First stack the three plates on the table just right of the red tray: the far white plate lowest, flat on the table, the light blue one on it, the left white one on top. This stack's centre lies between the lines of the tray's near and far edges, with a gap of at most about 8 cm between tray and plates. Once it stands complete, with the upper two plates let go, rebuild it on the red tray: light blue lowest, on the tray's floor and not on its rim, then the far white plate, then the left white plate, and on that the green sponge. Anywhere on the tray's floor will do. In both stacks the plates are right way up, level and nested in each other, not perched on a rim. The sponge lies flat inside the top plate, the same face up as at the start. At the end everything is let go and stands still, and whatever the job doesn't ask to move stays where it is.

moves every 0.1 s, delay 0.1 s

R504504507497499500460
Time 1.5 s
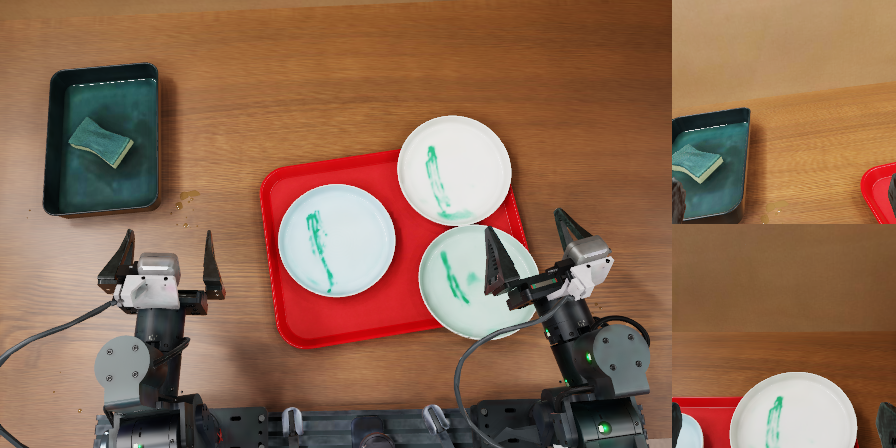C573 R558672302472502596595512527097 L445676300500509600600508500097

R509507515493499500460
R510512519485497499460
R506509518481493499471
R504495518483491499482
R503491519484490499500
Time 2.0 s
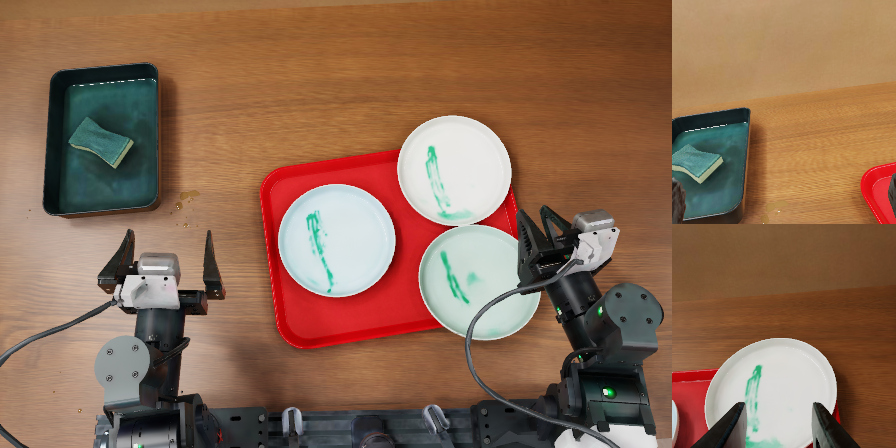C573 R564680308475524594596518521031 L445676300500509600600508500097

R503493519484490499500
R505493521484490499500
R506492522484490498500
R507491523485491498500
R509492524486491497500
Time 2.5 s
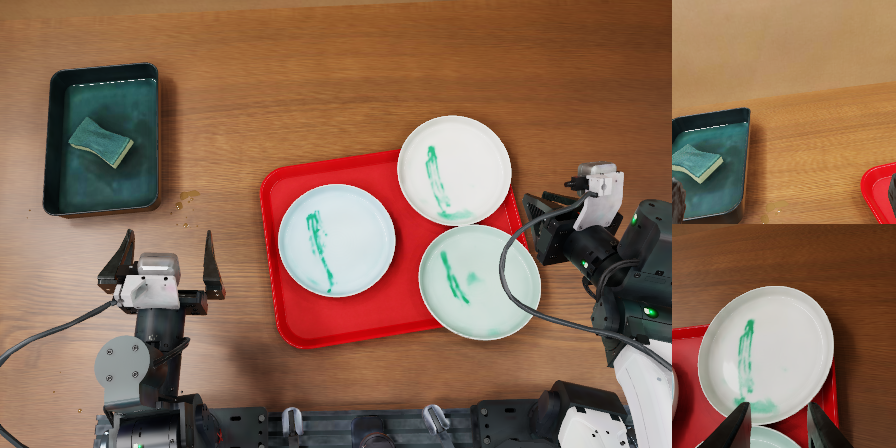C573 R567685315466556576594529521029 L445676300500509600600508500097

R510492525486491497500
R512494526485492497500
R512495527485492497500
R513497528485492497500
R514499527485493496500
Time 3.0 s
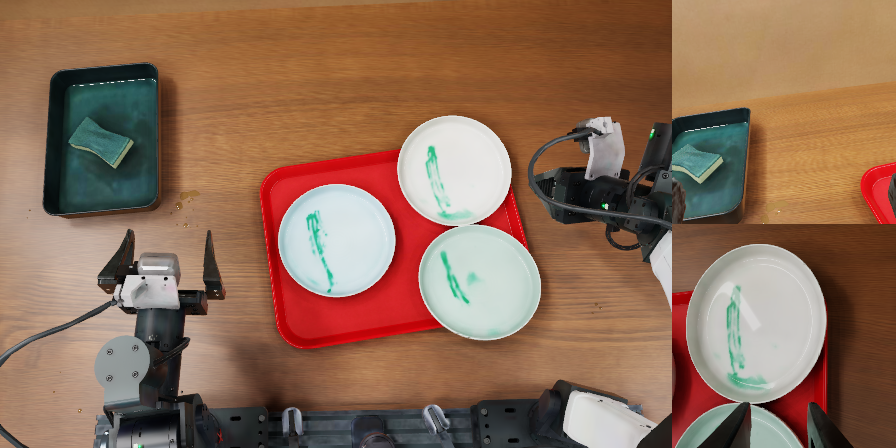C573 R571688322460577549591536518029 L445676300500509600600508500097

R514503527484494495500
R514506526484494495500
R510512524483494495500
R507515521483493496500
R501518518487494496500
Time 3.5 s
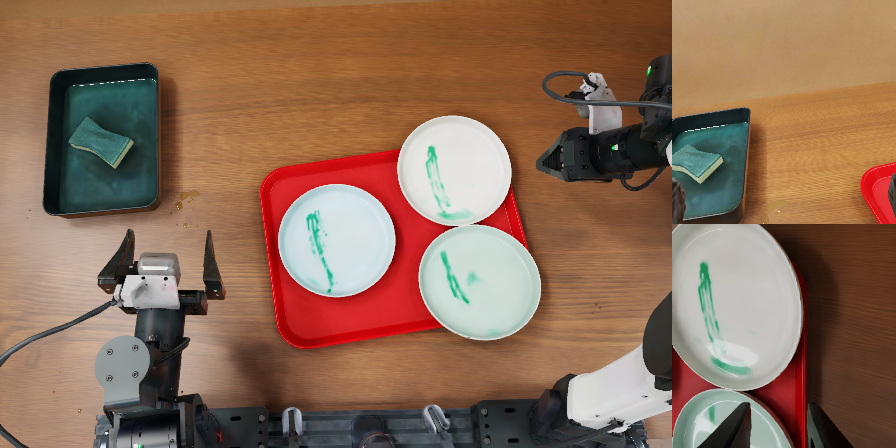C573 R575693330458589519591540512029 L445676300500509600600508500097

R497519516492495497500
R495516511495496497500
R496513509496497498500
R497506507498498498500
R497505506
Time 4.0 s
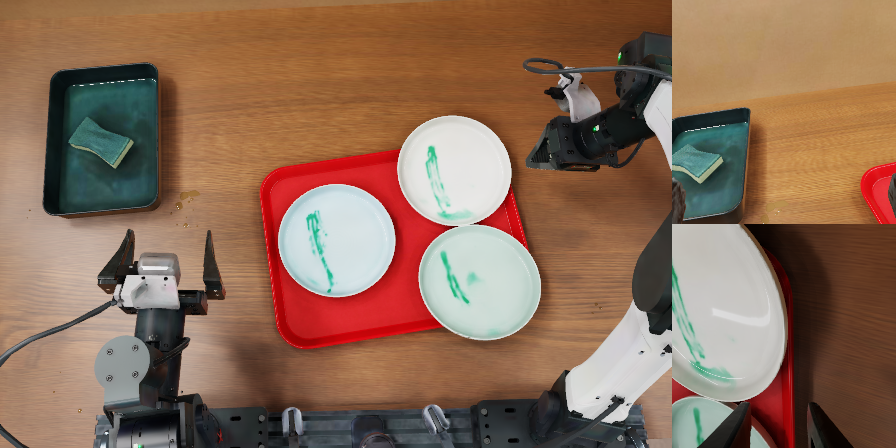C573 R574701334460591505591539511029 L445676300500509600600508500097

R496504506
R496506506
R496509506
R496510505
R495511503
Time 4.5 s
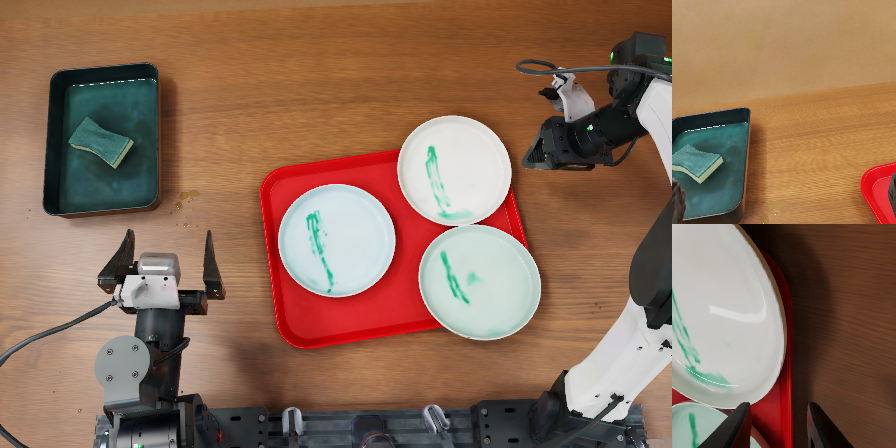C573 R574703335460592505591539512029 L445676300500509600600508500097

R495509501
R496508499
R497507499
R497506499
R498505499
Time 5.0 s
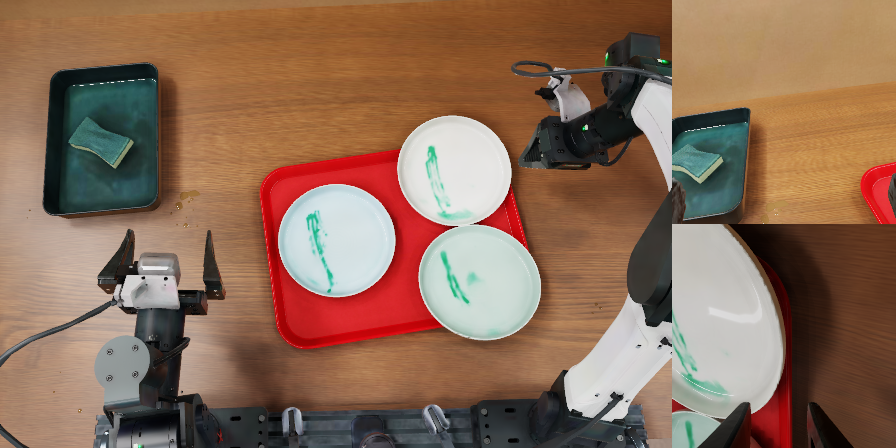C573 R573704335461592505591538513029 L445676300500509600600508500097

R499502500
hold
hold
R496509504501500501500
R493515507
R493515503500500502500
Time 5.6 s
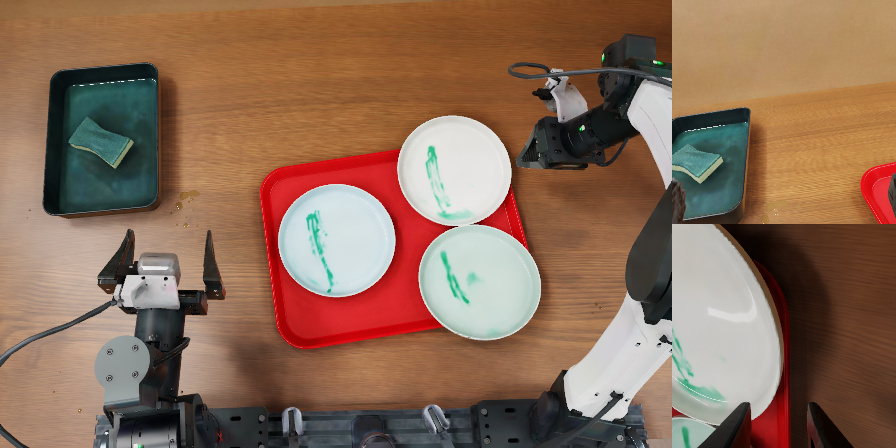C573 R572706337461592506592538513029 L445676300500509600600508500097

R492514502
R493511504501500503500
R492510504501500503500
R491509502500500503500
R492507502500500503500
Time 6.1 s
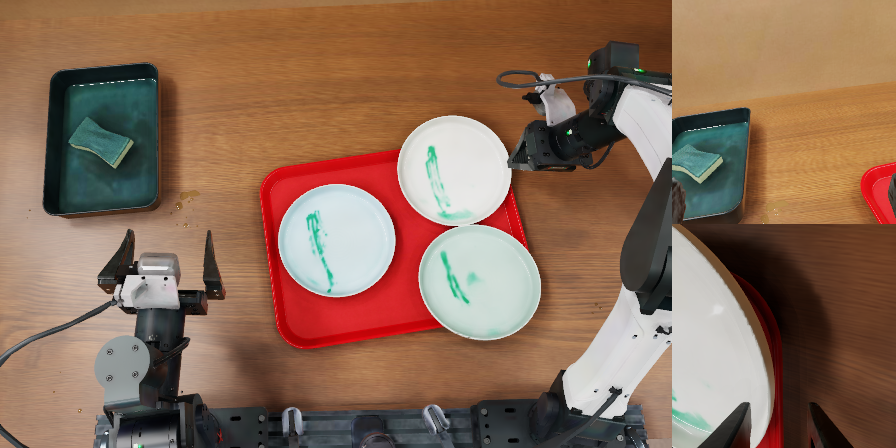C573 R571712338461592507591538513029 L445676300500509600600508500097

R492507503500500503500
R493507502500500503500
R492507502500500503500
R493505501500500503500
R494502500500500503500
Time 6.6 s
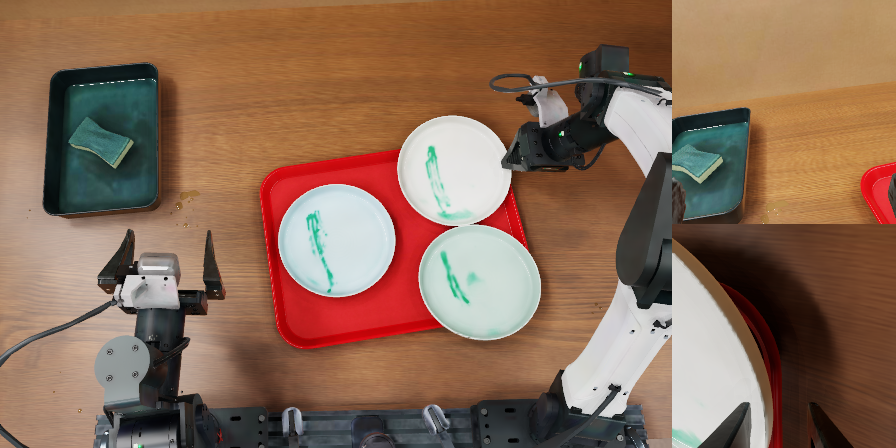C573 R569715340460591507591539514029 L445676300500509600600508500097

R495501500
R496500500
R496500500
R496500500
R496500500
R496500500
R497500500
R498500500
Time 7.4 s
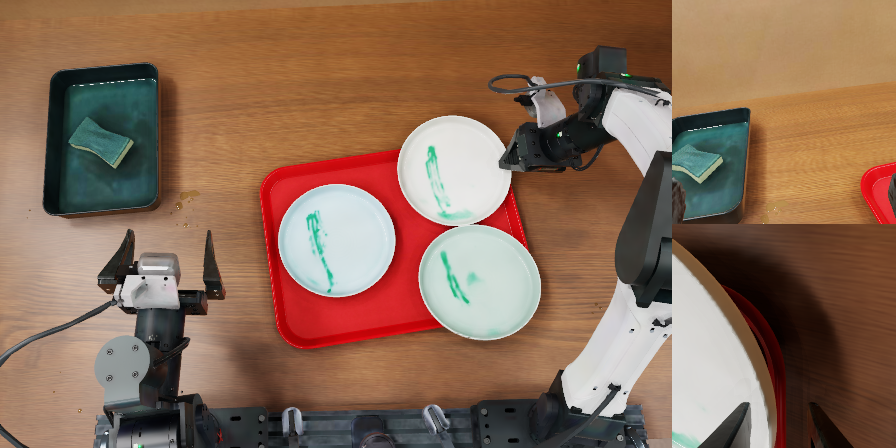C573 R569716340459591507591540514029 L445676300500509600600508500097

hold
hold
hold
R499500500500500500471
R499500500500500500471
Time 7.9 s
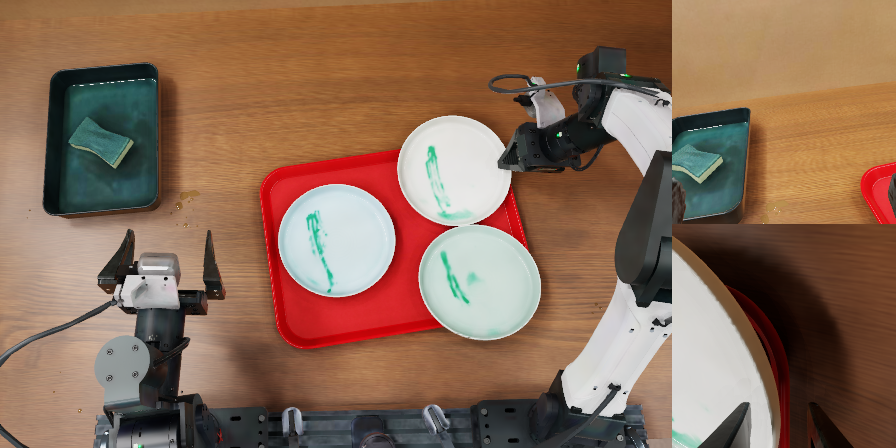C573 R568716340458590507590541514018 L445676300500509600600508500097

R500500500500500500492
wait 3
R501486506503500499496
R502472512507500499496
R502462511507500499496
R502453511507500499496
R505437506507506499496
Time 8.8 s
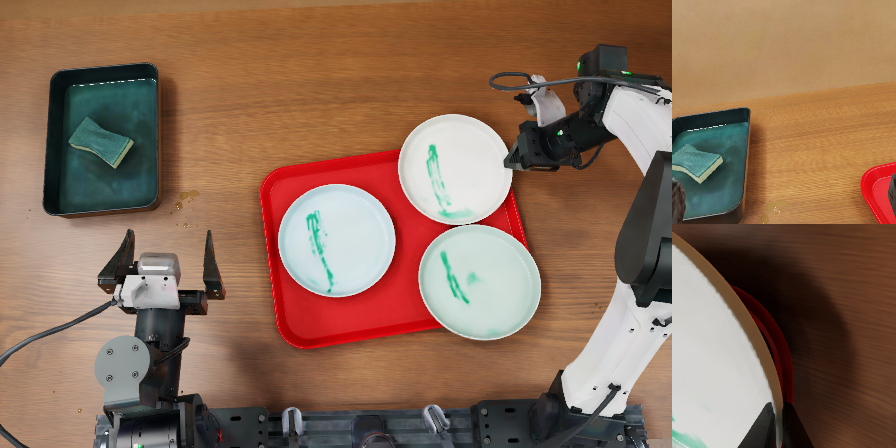C573 R568714339458590506590541513004 L445676300500509600600508500097

R509423502508511499496
R523433499507515499496
R535450498506518499496
R542469494503518499496
R542482489500518500496
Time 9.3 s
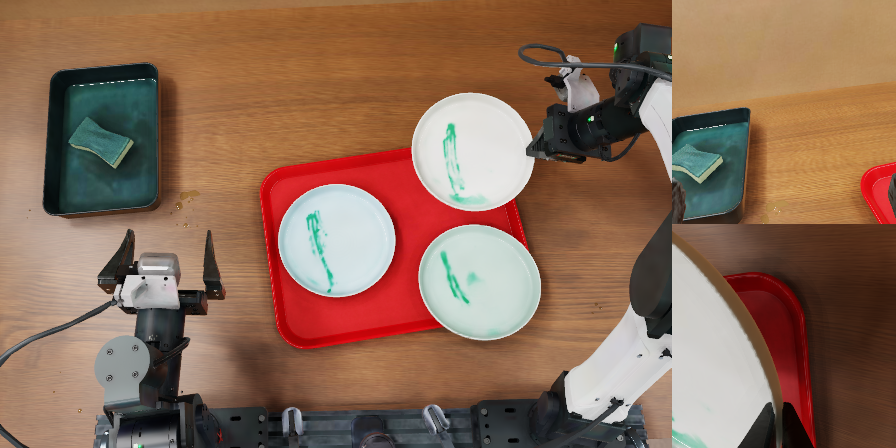C573 R574698337459590512591541501004 L445676300500509600600508500097

R541487486499517500496
R541490484499516500496
R542491484499517500496
R542491483499517499496
R539491484499516499496
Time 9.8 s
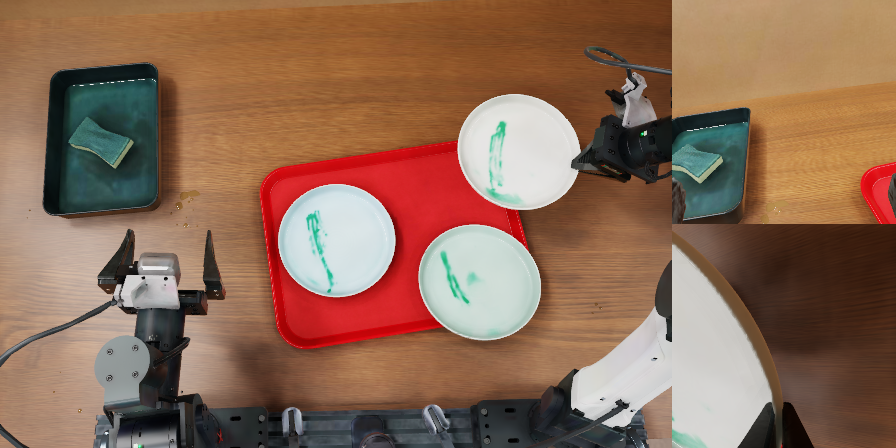C573 R590700332460590516588542477004 L445676300500509600600508500097

R541488485499516499496
R543486485500517498496
R540485487500516498496
R541486488500517497496
R542486489500517497496
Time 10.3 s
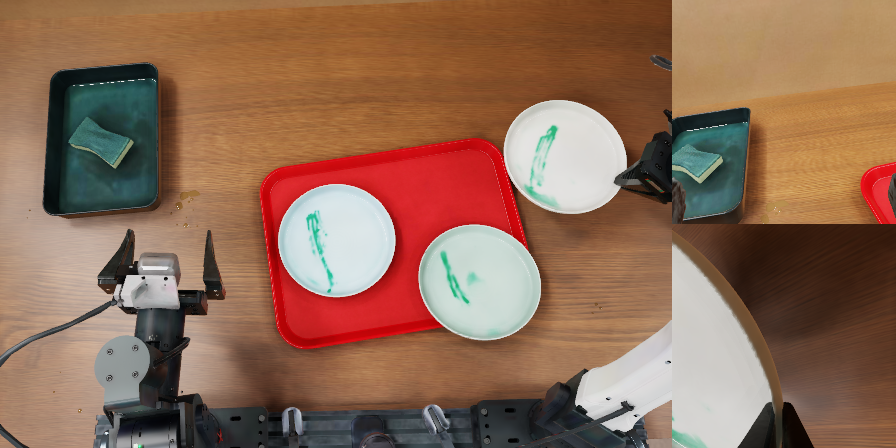C573 R606700325463591520579542456004 L445676300500509600600508500097

R540486491500516497496
R535500497500514497496
R528514502500512497496
R522520503500510498496
R512523499498507500496
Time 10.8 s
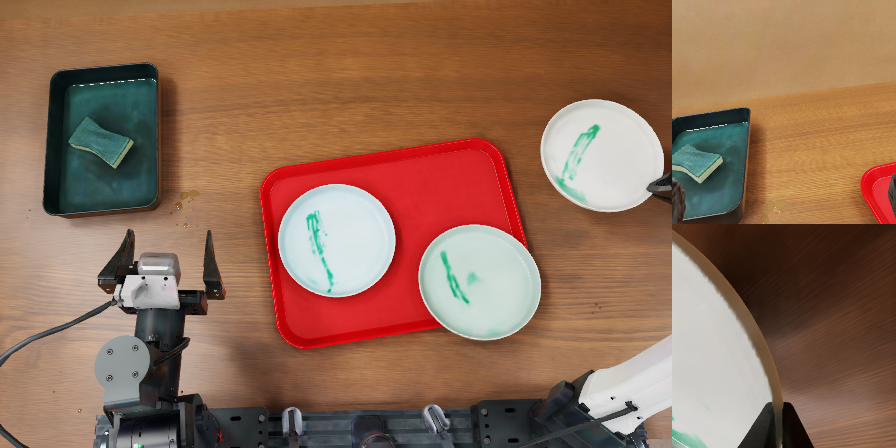C573 R618703324469591526571541442004 L445676300500509600600508500097

R506521499498504500496
R503518501499503499496
R502512500
R502509499
R502508500
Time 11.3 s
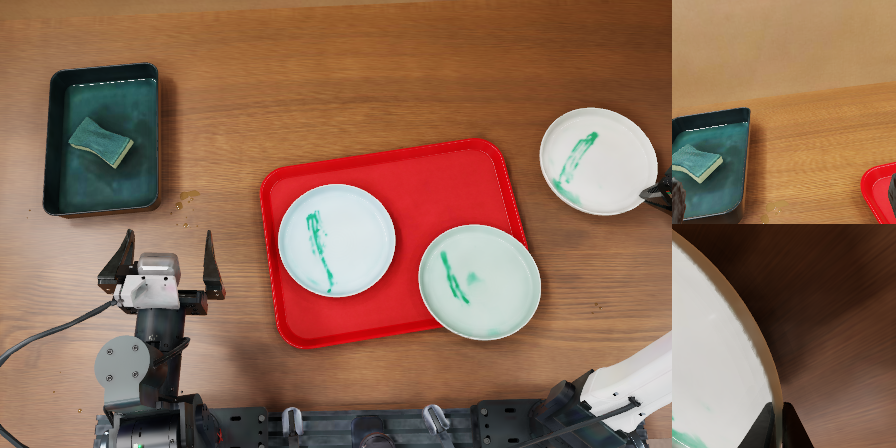C573 R619711324469591527568541439004 L445676300500509600600508500097

R501508500
R501508500
R501505501
R501504501
R501505501
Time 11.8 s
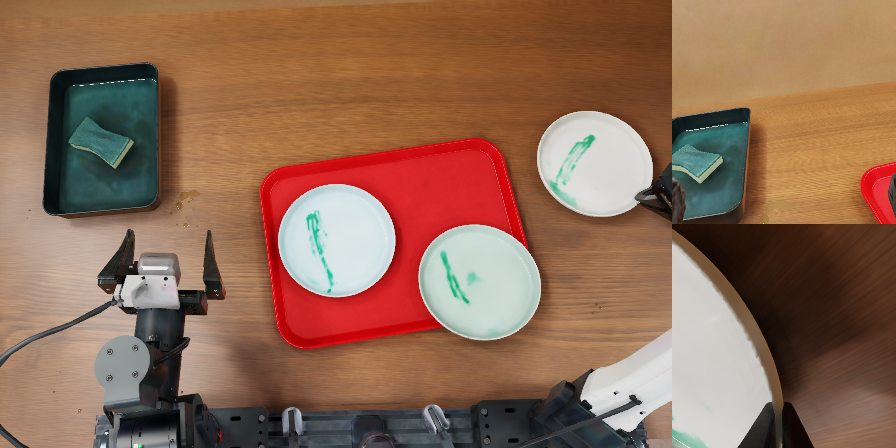C573 R619715324470591527567541438004 L445676300500509600600508500097

R500505501
R500504500
hold
R502499500
R503499500
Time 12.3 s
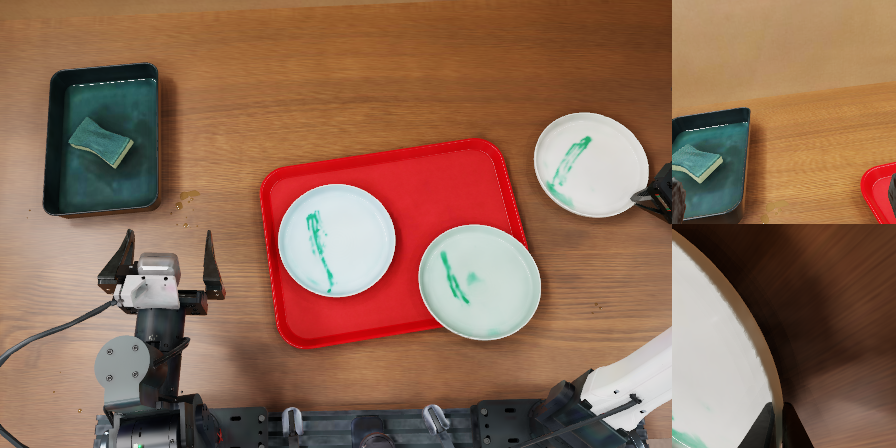C573 R618717325469591527567541438004 L445676300500509600600508500097

R503499500
R503498500
R503498500
R503498500
R503498500500500499517
R503498500500500499517
R503498500500500499512
R503498500
R503498500
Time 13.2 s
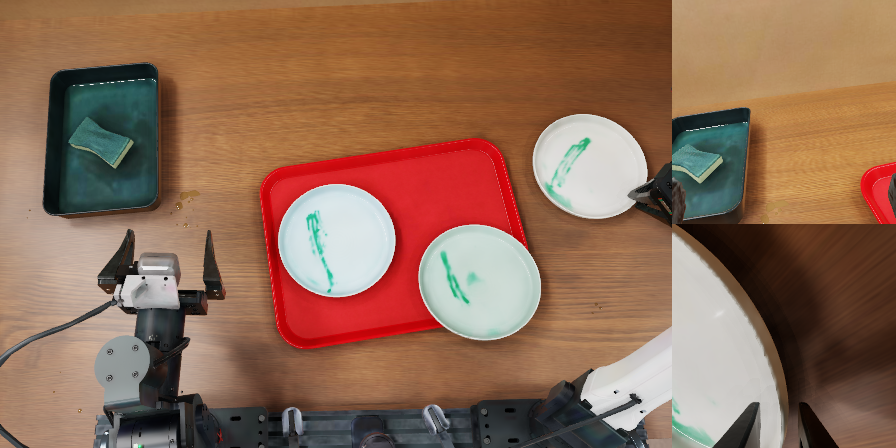C573 R618717325469591527567541438020 L445676300500509600600508500097

R503498500
R506484506502500497500
R510471511505500494500
R511462511506500494500
R508456507505500495500
R505441504504494495500
R505429504503489494500
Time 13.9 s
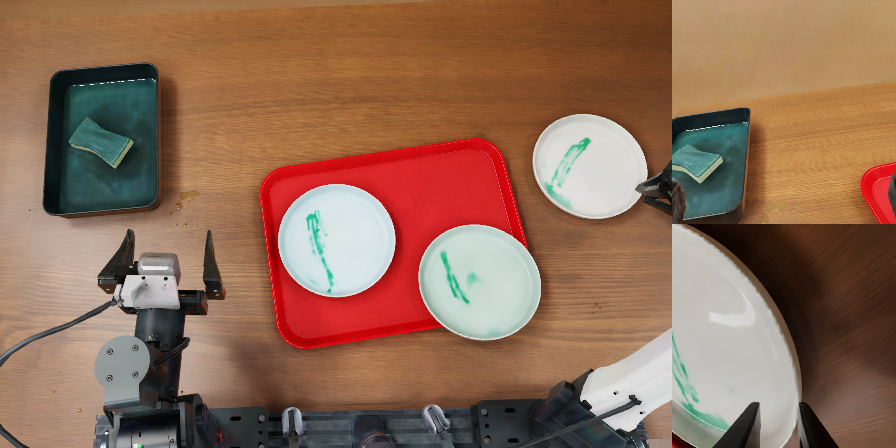C573 R619710325469592526567540437020 L445676300500509600600508500097

R496432496503482494500
R486442486503477494500
R477465478503476495500
R474482477503477495500
R471493472501479497500
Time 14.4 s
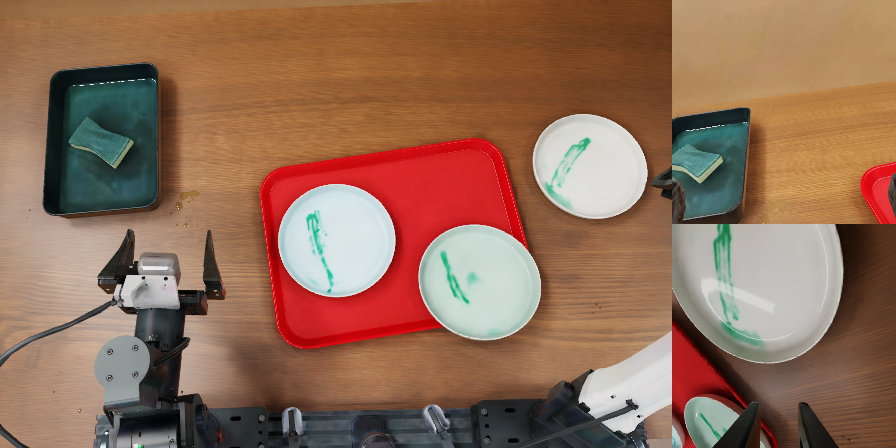C573 R614692320464592515578539451020 L445676300500509600600508500097

R478496477500484498500
R478497477500485498500
R475498473500484498500
R469498468499482499500
R478496476500486498500
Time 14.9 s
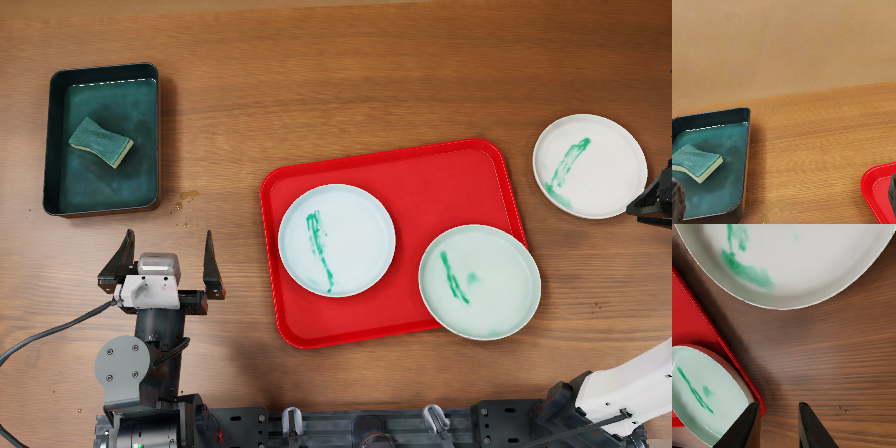C573 R603693310460592505586539466020 L445676300500509600600508500097

R478495476501486498500
R474495472500485498500
R470494468500482498500
R468498469500481498500
R468503470500481499500
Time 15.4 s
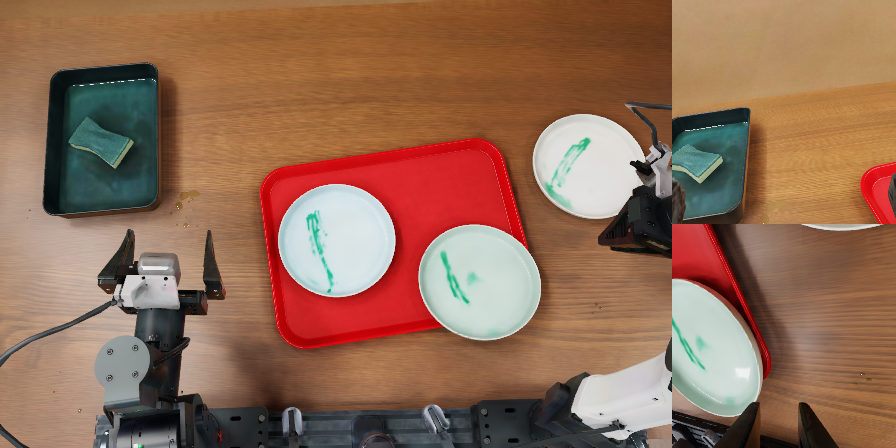C573 R592693299460591494590539481020 L445676300500509600600508500097

R469506471500482499500
R476513482501487499500
R484516492502491498500
R488517497501494499500
R490515496501496499500
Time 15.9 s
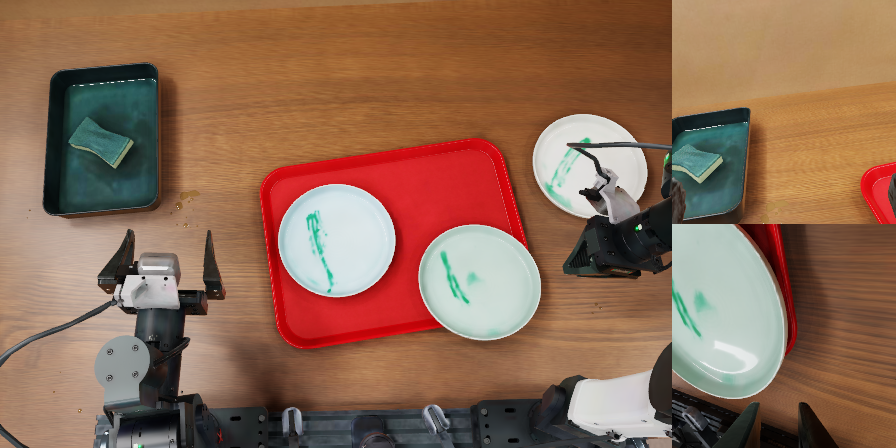C573 R581698291461591486592539497020 L445676300500509600600508500097

R492513496
R493511497
R495508498
R495508499
R495509499
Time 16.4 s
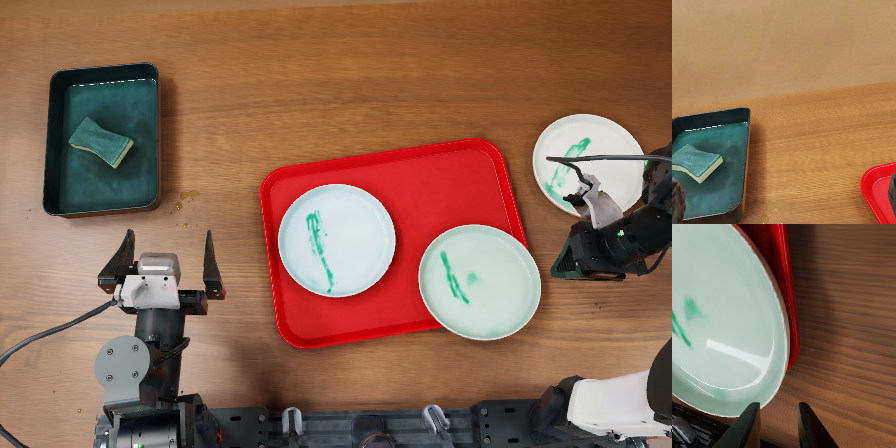C573 R579703291462592486592538500020 L445676300500509600600508500097

R494510499
R495509498
R495506497
R496504497
R497503498
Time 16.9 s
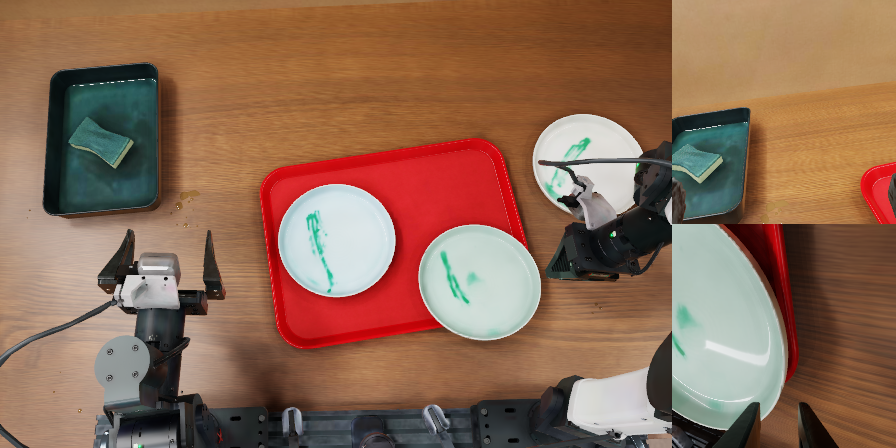C573 R578705292463592486593538500020 L445676300500509600600508500097

R497503498
R497502498
R497502498
R497502498
R497502498
R495509499
R493516500
R493514499
R494512498
R494510500
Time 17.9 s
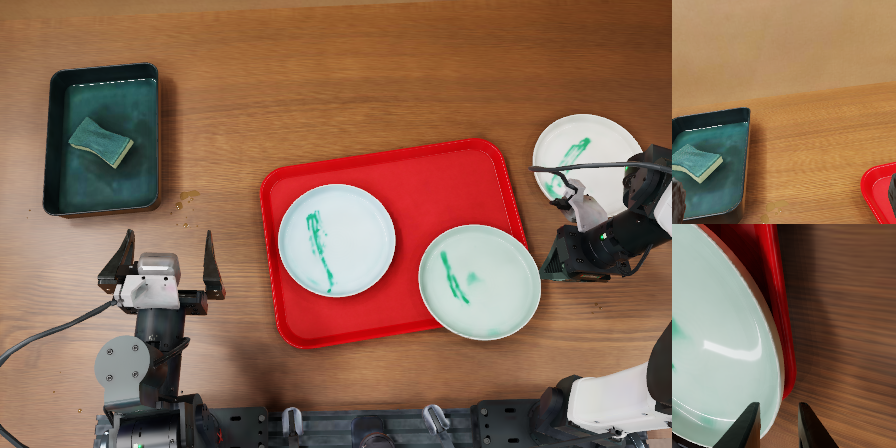C573 R577709292463592486593537500020 L445676300500509600600508500097

R494511500
R494509499
R494508499
R494508500
R494509500
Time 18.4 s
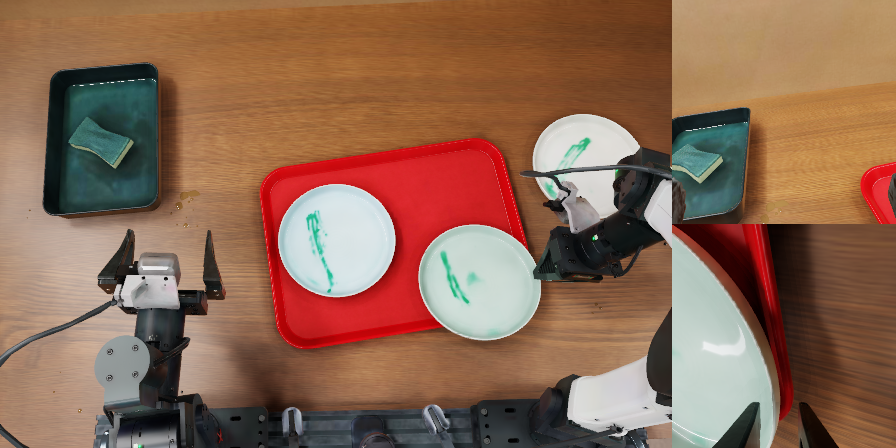C573 R576713293463592486593537500020 L445676300500509600600508500097

R495508499
R496505498
R496502498
R496501499
R496501499
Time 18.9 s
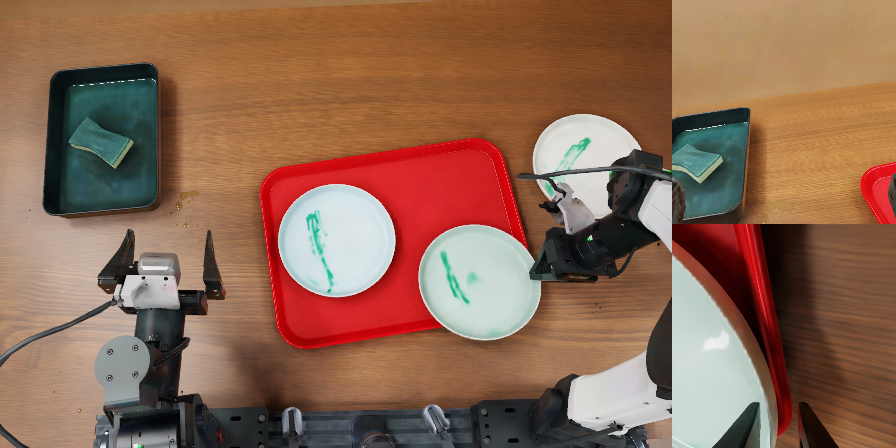C573 R575715293463592485593537500020 L445676300500509600600508500097

R497501499
R497501499
R497501499
R497501499
R497501499499500501479
R497501499499500501479
R498501499500500501495
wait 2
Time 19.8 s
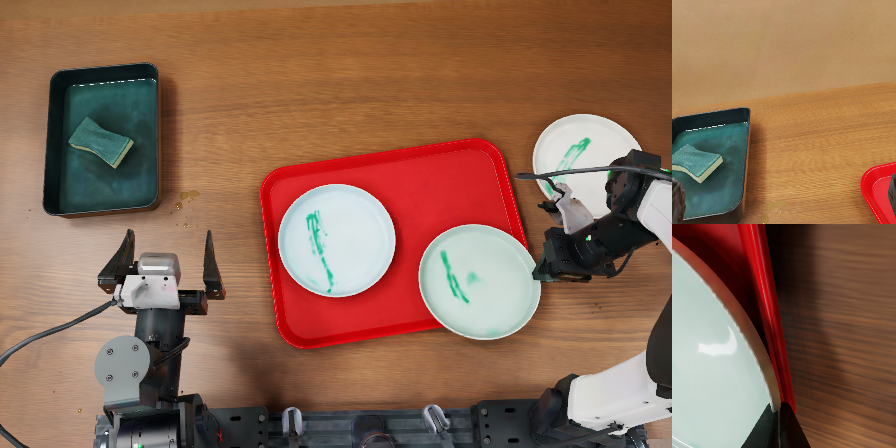C573 R575715293463592485593538500002 L445676300500509600600508500097

hold
R501491506503500500498
R503482512506500498498
R503472513507500498498
R503462512507500498498
R503446507508503498498
R503435503508507498498
R518439511509513498498
R533450521509517498498
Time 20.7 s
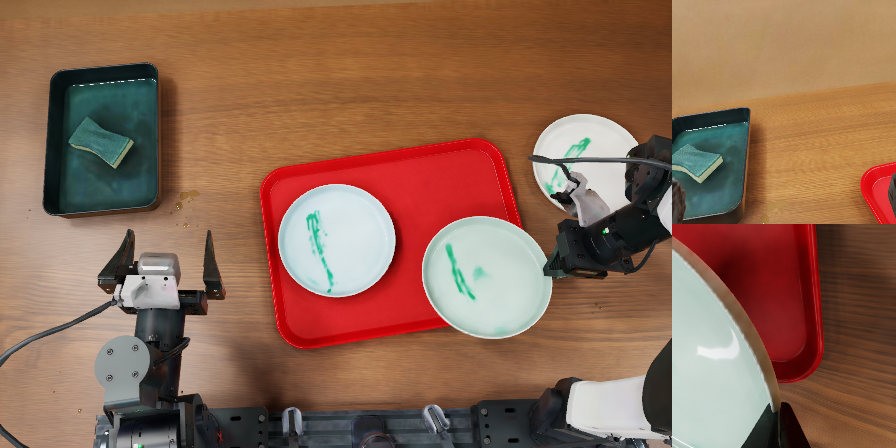C573 R575699292463592487593537498002 L445676300500509600600508500097

R542472525506518499498
R541487525504516500498
R538498524502514502498
R526498517502509501498
R527496519504509501498
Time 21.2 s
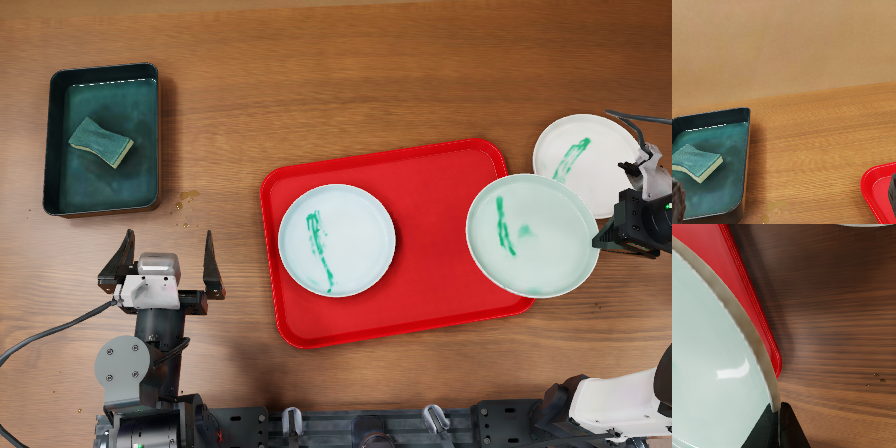C573 R590692300462593499591537479002 L445676300500509600600508500097

R531496523504511500498
R539498527504514501498
R528498520504510500498
R528495521505511500498
R532492525505512500498
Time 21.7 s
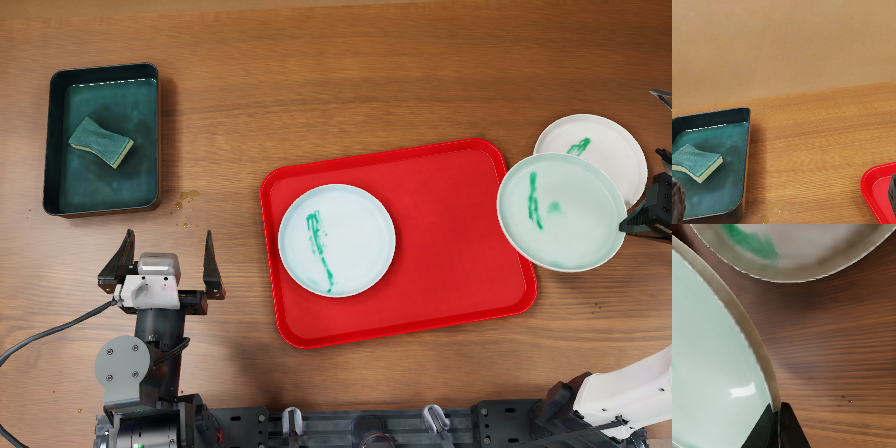C573 R601694306462592504587537468002 L445676300500509600600508500097

R540492529506514499498
R530494522505511500498
R529496522505511500498
R532498526505512500498
R537501530505514499498
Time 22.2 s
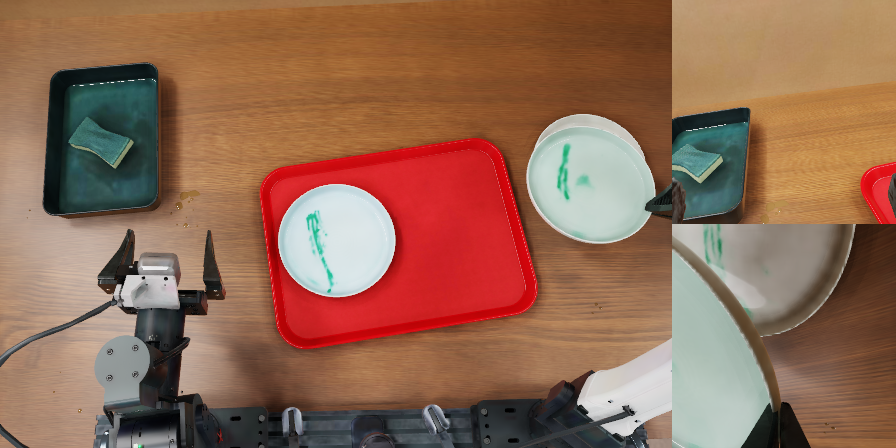C573 R613695315464592513582538458002 L445676300500509600600508500097

R527499522504511500498
R517505517504508500498
R511510515504506500498
R508514514503505500498
R504515509501504502498
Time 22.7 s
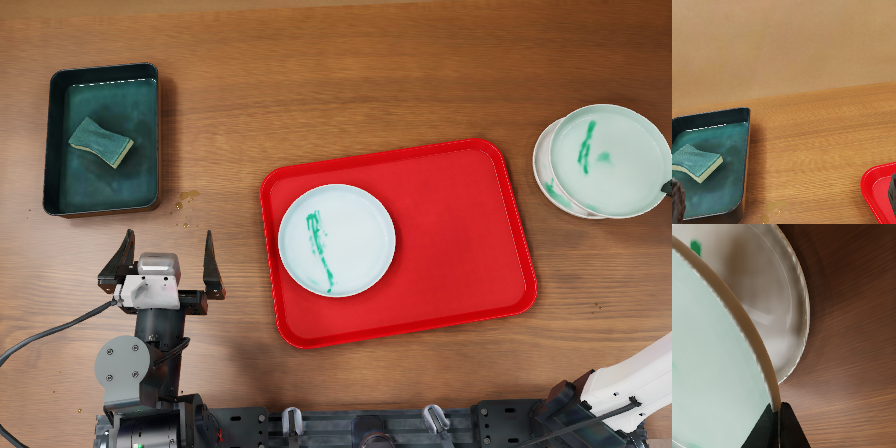C573 R621700323468592520578538451002 L445676300500509600600508500097

R501513506500503502498
R500511504500502502498
R500509503
R499508503
R498508503
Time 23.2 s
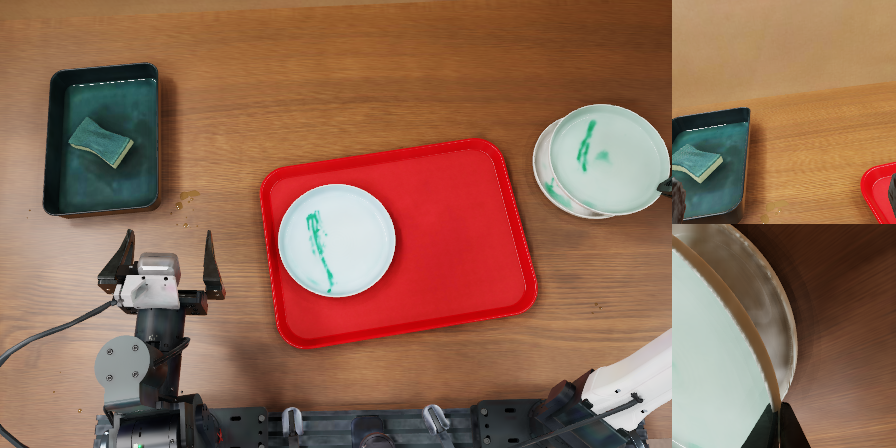C573 R623705325468592521577538448002 L445676300500509600600508500097

R497508503
R496508503
R497506503
R497503503
R498501502
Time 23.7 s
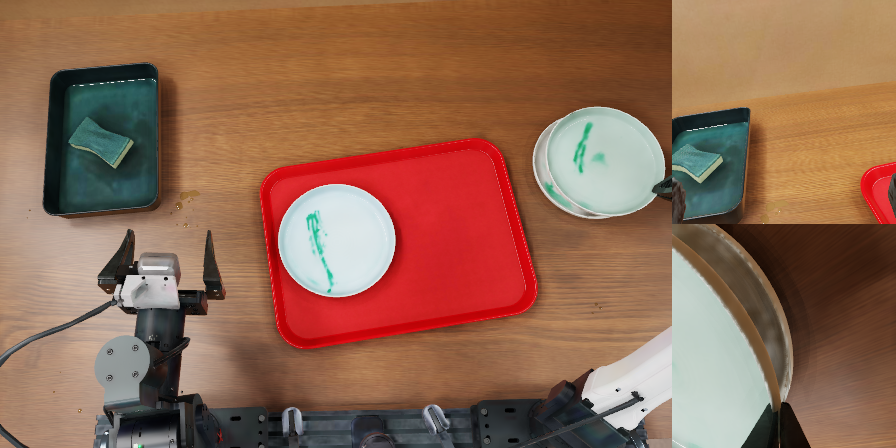C573 R622708325468592521576538448002 L445676300500509600600508500097

R498500502
R498500502
R498500502
R498500502
R498500502
R498500502
R498500501
hold
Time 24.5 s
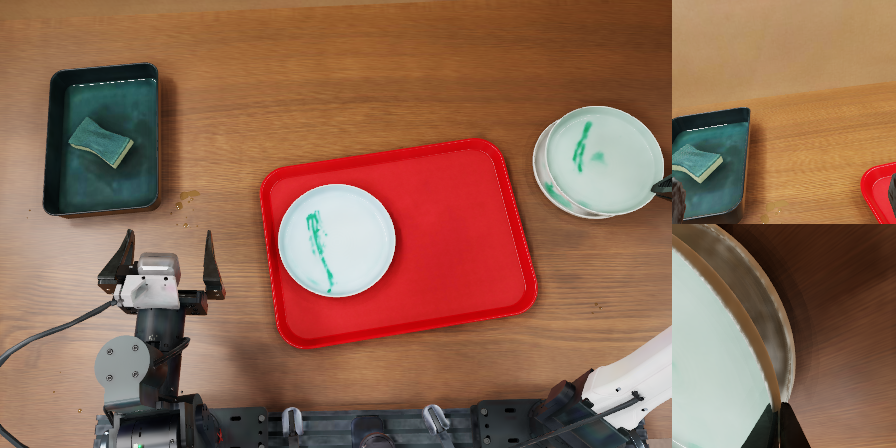C573 R622708325467592521576539448002 L445676300500509600600508500097

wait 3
R499504502
R499508503499500499498
R498508502
R498508500
R500508500
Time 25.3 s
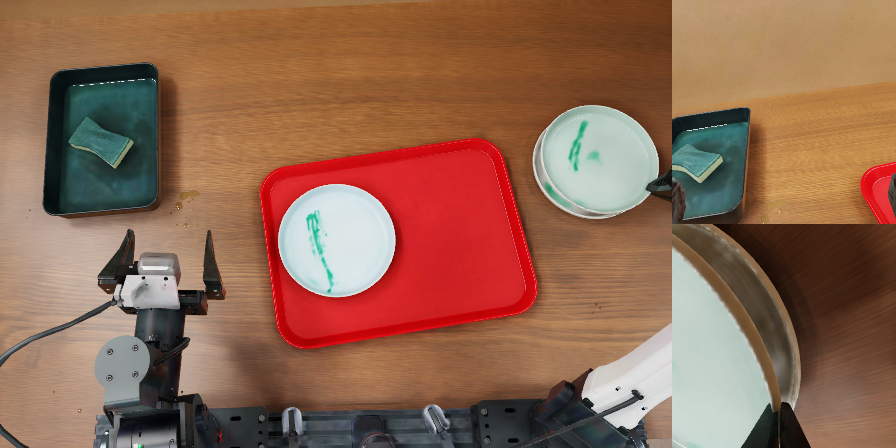C573 R621710327467592521576539448002 L445676300500509600600508500097

R500509500498500498498
R500510500
R500510499
R501508498
R502505497
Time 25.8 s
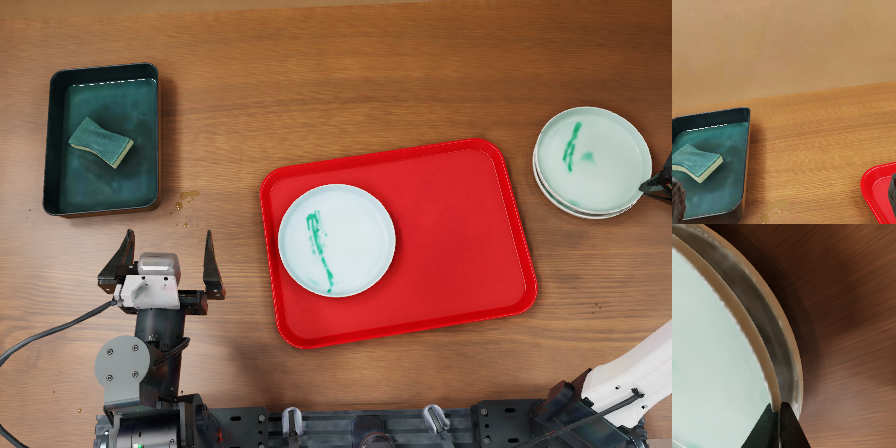C573 R620713328467592521576539448002 L445676300500509600600508500097

R503502498
R503501498
R503501498
R503501498
R503501498
R503501498
R503501499
R502501499
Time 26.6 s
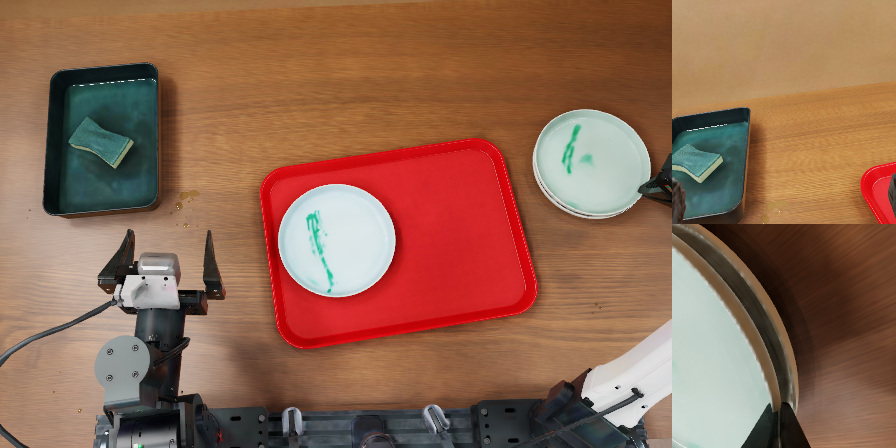C573 R620714327468593520576538448002 L445676300500509600600508500097

hold
hold
R502501500
R502501500
R502501501
R502500501
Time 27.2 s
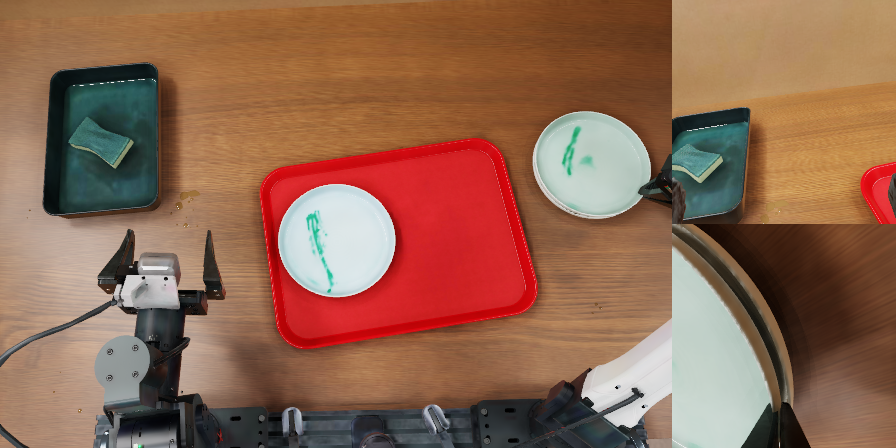C573 R621714327468593520577537448002 L445676300500509600600508500097

R502499501
R502499501
R503499501
R503499501
R503499501
R503499501
R503499501
R504499502
R504499502
R504498502
R504497502
R504497502
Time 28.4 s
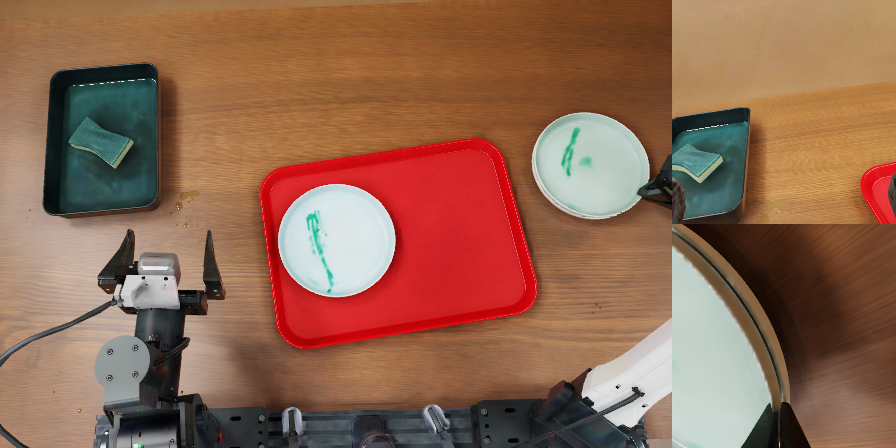C573 R621715327468593519576537447002 L445676300500509600600508500097

R503497502
R502497502
R502497502
R502497501
R502497501
R501498501
R501497501
R501497501501500499519
R501497501501500499519
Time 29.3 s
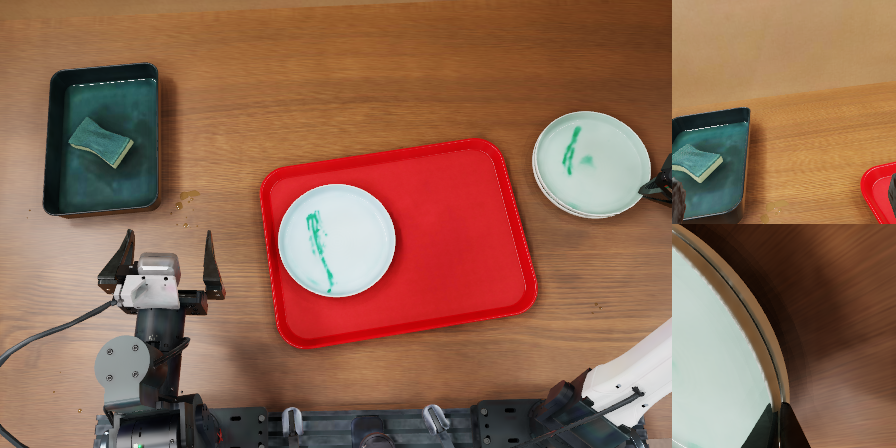C573 R621715327468593519577537447005 L445676300500509600600508500097

R501498501500500499513
R501497500
R501497500
R502498500
R505484505503500497500
R509469509506500495500
R508460508506500495500
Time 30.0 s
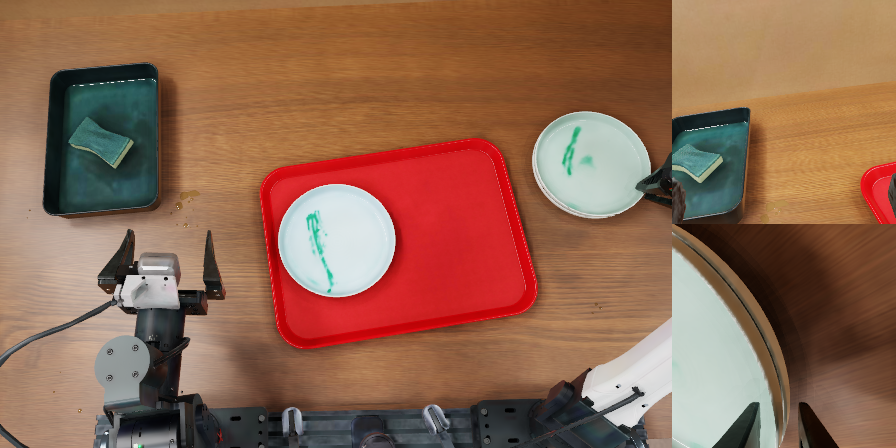C573 R622714328469593520577537448020 L445676300500509600600508500097

R505455504505500496500
R499440501505497496500
R496427500505495496500
R484439500506492496500
R472458500506490496500
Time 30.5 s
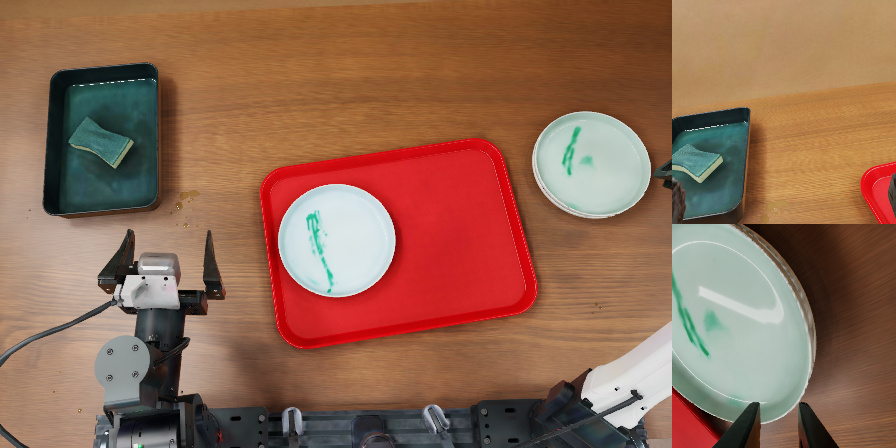C573 R621698328468593519578537449020 L445676300500509600600508500097

R459475496503489498500
R453489491501489500500
R453496487500490501500
R453498486500491501500
R465496491502493500500
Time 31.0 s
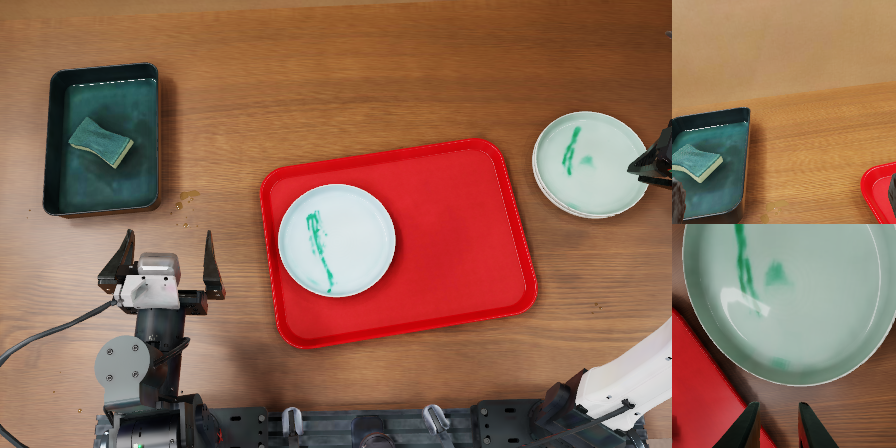C573 R606693326466593515584537460020 L445676300500509600600508500097

R465495492501494501500
R462496491501494501500
R455498489501493501500
R464496491501494501500
R465493491502495501500
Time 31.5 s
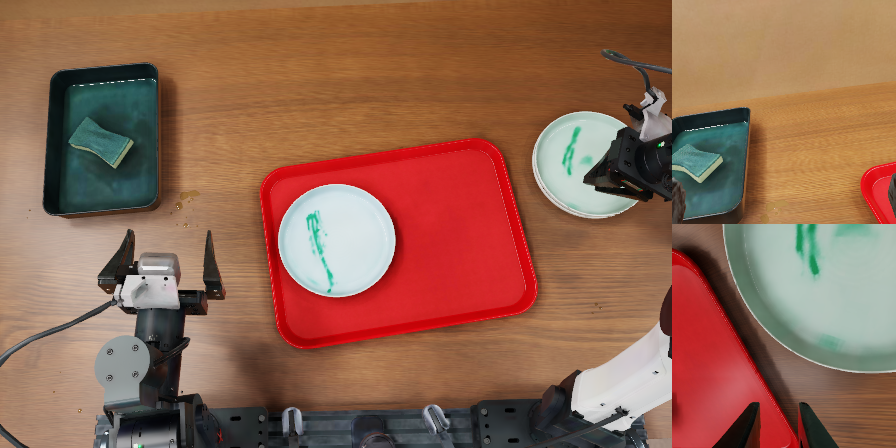C573 R590695323464593509588537470020 L445676300500509600600508500097

R462493491502495501500
R454493490502493501500
R465492493502495501500
R467493492502496502500
R464494490502495502500
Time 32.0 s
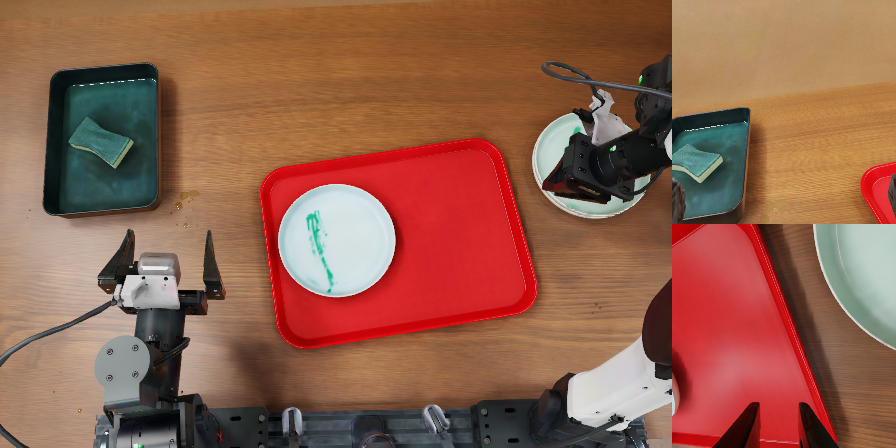C573 R576695321463593505590538479020 L445676300500509600600508500097

R456494488502493502500
R466492491502495502500
R467493491502496502500
R464494490502496501500
R456494488501494501500
